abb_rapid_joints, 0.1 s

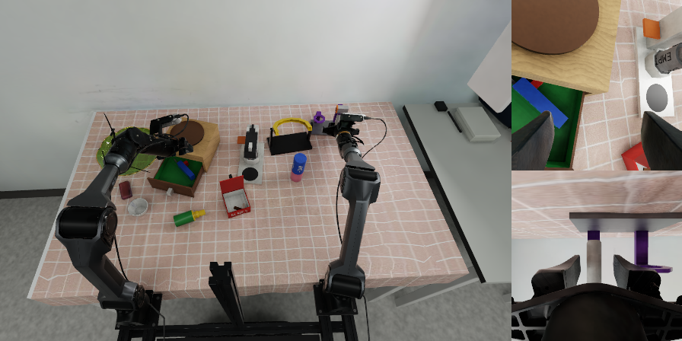R joints -15 143 -101 -24 -15 21, 651 -437 61, 91 -12 -41, 13 99 0, 42. L joints -4 101 -82 -34 48 15, 443 169 188, 44 -43 -79, -14 -90 41, 64. Camera -158 -44 950, 55 -3 -83, -6 -100 0
T_ROB_R: MoveAbsJ [-14.5,142.7,-101.0,-24.1,-14.8,21.2], vmax, fine, tool0;
T_ROB_R: g_MoveTo 42.4;
T_ROB_L: MoveAbsJ [-4.1,101.2,-82.2,-33.6,47.7,14.6], vmax, fine, tool0;
T_ROB_L: g_MoveTo 63.6;

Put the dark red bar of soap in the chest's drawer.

T_ROB_R: MoveAbsJ [-15.0,136.9,-91.5,-19.3,-17.8,16.2], vmax, fine, tool0;
T_ROB_R: g_MoveTo 43.5;
T_ROB_L: MoveAbsJ [3.5,102.5,-85.5,-21.0,58.9,6.9], vmax, fine, tool0;
T_ROB_L: g_MoveTo 64.4;
